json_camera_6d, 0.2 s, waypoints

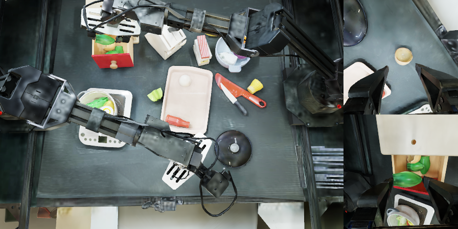R -194 -225 747, -39 4 92, 92 5 39, 55. L 41 134 721, 8 28 96, -63 76 -17, 52. Camera 806, -1 -22 -97
{"right": {"position": [-0.194, -0.225, 0.747], "rotation": [0.033, -0.998, 0.057, 0.919, 0.053, 0.390], "gripper": 0.055}, "left": {"position": [0.041, 0.134, 0.721], "rotation": [0.773, 0.588, -0.237, -0.629, 0.758, -0.170], "gripper": 0.052}}

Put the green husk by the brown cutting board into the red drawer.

{"right": {"position": [-0.199, -0.217, 0.770], "rotation": [0.037, -0.998, 0.058, 0.916, 0.057, 0.397], "gripper": 0.050}, "left": {"position": [0.043, 0.143, 0.741], "rotation": [0.775, 0.587, -0.236, -0.627, 0.760, -0.170], "gripper": 0.062}}
